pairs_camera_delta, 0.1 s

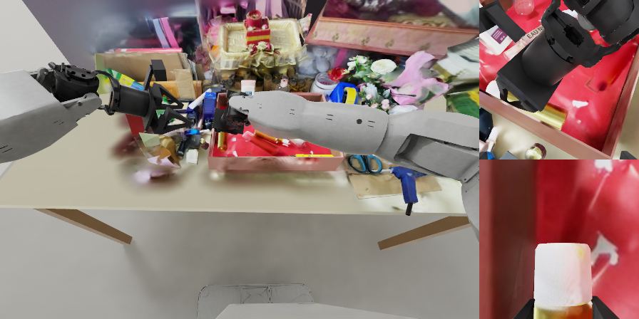R -57 -117 700, -28 6 96, 95 16 26, 32. L -147 -118 496, 75 7 66, 40 75 -53, 74. Base. Head 0 55. Camera 536, -1 -57 -82

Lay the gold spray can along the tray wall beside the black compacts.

R: position x=+0 y=-1 z=+0 rotation rx=+0.2 ry=+0.1 rz=+0.0 grip=+13 | L: position x=+0 y=+0 z=+0 grip=+2
